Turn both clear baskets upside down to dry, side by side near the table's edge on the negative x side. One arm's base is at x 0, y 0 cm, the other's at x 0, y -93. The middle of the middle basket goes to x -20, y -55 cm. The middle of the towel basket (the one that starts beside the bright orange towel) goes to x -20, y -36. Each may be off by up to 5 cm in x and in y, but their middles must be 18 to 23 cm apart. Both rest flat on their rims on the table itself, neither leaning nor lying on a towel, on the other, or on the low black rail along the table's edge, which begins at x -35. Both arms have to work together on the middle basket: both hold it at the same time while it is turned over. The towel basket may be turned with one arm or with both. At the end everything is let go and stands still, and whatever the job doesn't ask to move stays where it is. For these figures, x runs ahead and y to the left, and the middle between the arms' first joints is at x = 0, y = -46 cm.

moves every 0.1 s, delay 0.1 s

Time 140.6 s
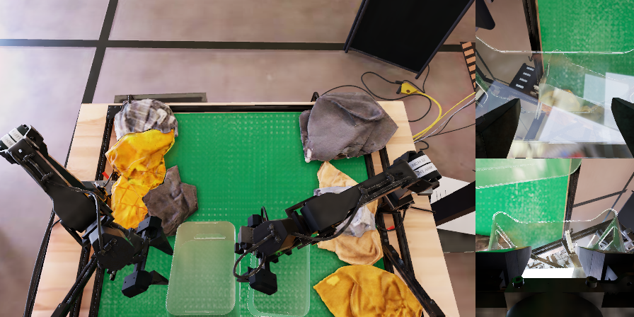C565 R496701273439573470501463407066 L458699272563573474498535594069

R495510504518499494500 L501513506518500506500
R495512504517499495500 L502512505517499505500
R495511504516500496500 L502513505517499505500
R496508503511500497500 L502508505512499503500
R496507502506500499500 L502508504506499501500
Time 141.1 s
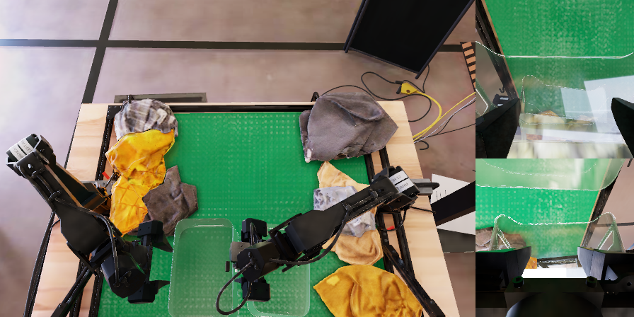C565 R495707275448585492501492400066 L457707274553585496498506600069

R497509501503500500500 L503511503503499500500
R497512500 L503514503503499500500
R497513500502500500500 L504513502503499500500
R497513500502500499500 L503513502503499501500
R498512500502500499500 L503513502
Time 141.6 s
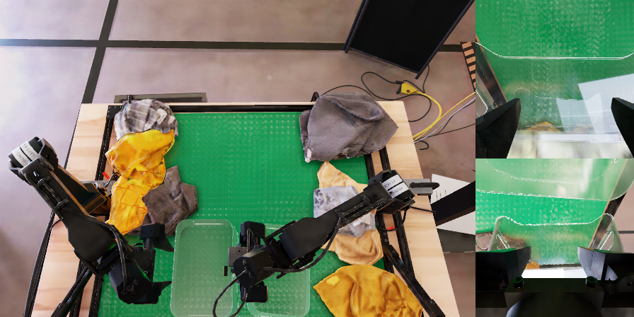C565 R495714276450587497501497400066 L457713275550586501499500600069

R498510500 L503510502502499500500
R498510499 L503511502
R497511500 L503512501
R498512499 L503513502
R498512499 L503513502
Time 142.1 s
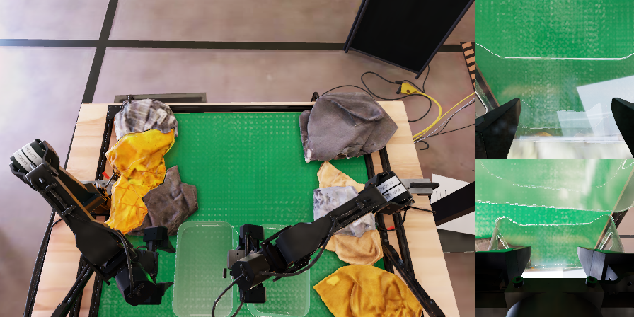C565 R495722276451587499501499400066 L457721275549587502499498600069

R498511499500500501500 L503514502
R498512499 L502514501
R498512499 L502513501
R499511499 L502512501
R499510498500499500500 L502511502500499500500
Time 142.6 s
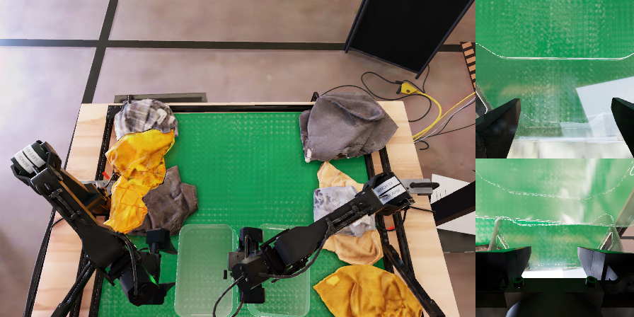C565 R495728276451587499501499400066 L457727275550587503499498600069

R500510498 L501511502
R502510498 L499511501501500500500
R504510496500499499500 L497511501501501501500
R504506497 L497506501
R504501499 L496503500
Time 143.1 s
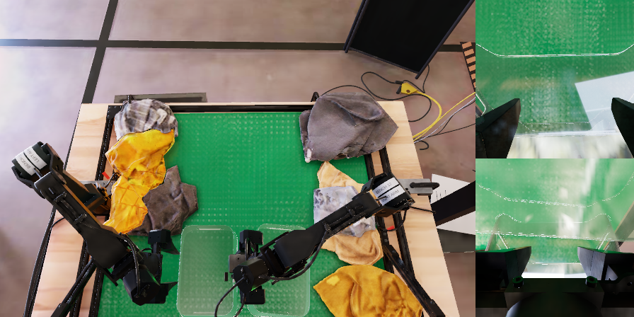C565 R495733275452588498502499400066 L456732276549587503499497600069

R503494500500500500513 L495494499500500500510
R502486500500500501513 L494488501500499500510
R504467500500500501508 L491469500500499500506
R507451499 L488454500
R512442499 L485444500
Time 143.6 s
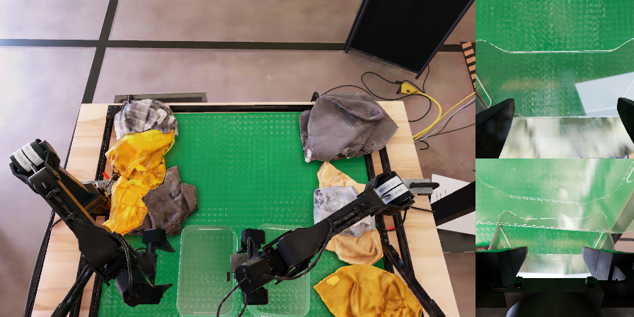C565 R497725275452588498503500400078 L453724275549587504498497600079

R516443500 L484444500
R511466501 L490466500
R504488501 L497489500
hold
hold
